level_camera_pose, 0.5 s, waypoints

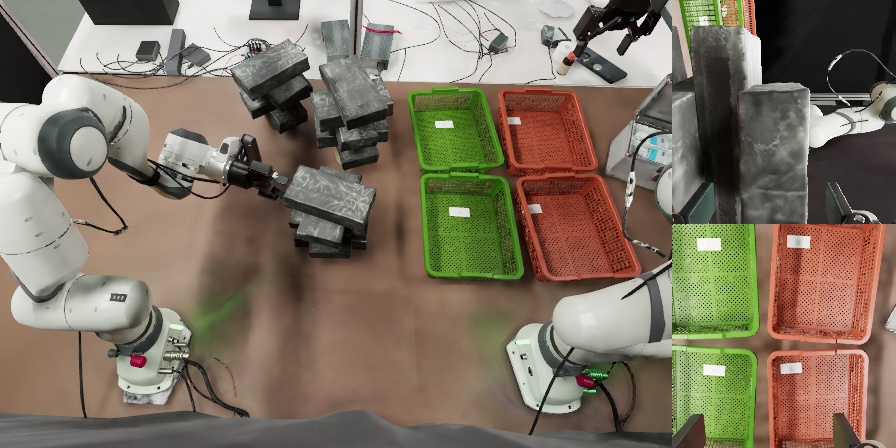R 567 589 702, 3 100 -6, 100 -3 4, 88. L -138 881 537, 93 0 -36, 0 -100 0, 79. Camera 1095, -1 90 44, 100 1 0
R642647426503600494600497504088 L465720384593500464500400500079

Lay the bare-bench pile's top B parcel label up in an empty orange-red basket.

L476721381593500464500400500080
